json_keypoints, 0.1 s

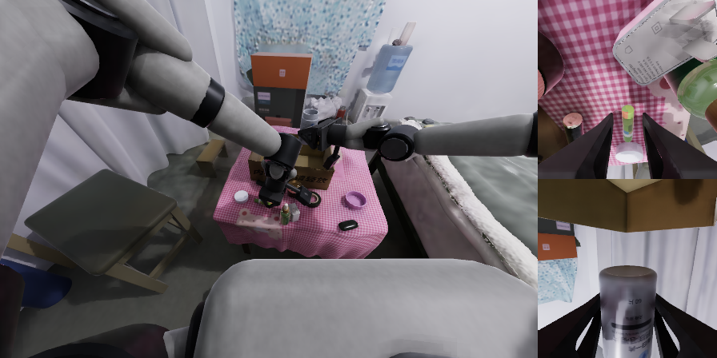R 531 -57 202, 71 66 -26, -68 73 0, 50. L 384 58 25, 6 16 -99, -94 33 -1, 33. Base. Camera 65 59 461, 70 1 -72, 0 -100 -1
{"right": {"points": [446.4, -136.1, 233.0, 555.2, -82.7, 202.3, 507.7, -31.6, 202.1]}, "left": {"points": [376.9, 38.7, 142.8, 359.2, 66.6, 24.4, 409.3, 49.0, 24.7]}, "base": [0.0, 0.0, 0.000]}

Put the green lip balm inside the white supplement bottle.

{"right": {"points": [446.6, -136.2, 233.1, 541.4, -67.8, 202.2, 521.5, -46.5, 202.2]}, "left": {"points": [376.2, 37.9, 136.3, 359.0, 65.6, 17.9, 408.1, 48.3, 18.2]}, "base": [-0.2, 0.0, 0.000]}
